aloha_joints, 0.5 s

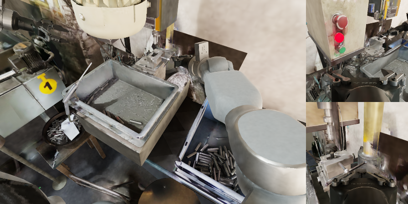R joints -155 -80 97 45 96 -4 -30, 767 129 345, 44 82 -36, 88 -48 -1, 0. L joints 152 -14 -125 -86 -63 29 57, 491 507 446, 74 -49 -47, -55 -83 0, 101. Camera 179 -199 774, 52 40 -75, 61 -80 0
[2.647, -0.243, -2.184, -1.508, -1.097, 0.504, 1.001, 1.00, -2.703, -1.398, 1.689, 0.785, 1.682, -0.070, -0.521, 0.00]

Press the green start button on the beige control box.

[2.647, -0.245, -2.185, -1.509, -1.096, 0.504, 1.001, 1.00, -2.598, -1.246, 1.708, 1.110, 1.701, -0.088, -0.368, 0.00]
